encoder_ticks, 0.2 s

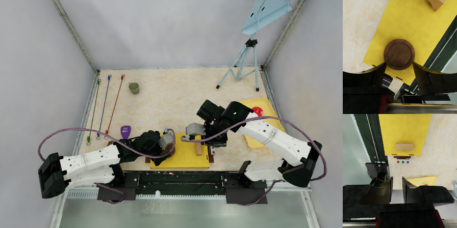R joints 53 71 76 -85 -6 -37, 121 -154 211, -1 20 -98, 100 0 -1, 27. L joints -61 54 29 -24 0 0, 125 91 82, 31 -57 -76, -87 -49 1, 80. Camera -162 0 960, 50 4 -87, 1 -100 -4
2653,2861,2913,1079,1983,1632,27,1356,2667,2375,1778,2045,2050,80

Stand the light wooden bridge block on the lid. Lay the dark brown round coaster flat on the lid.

2653,2861,2913,1079,1983,1632,26,1357,2672,2377,1789,2030,2039,73
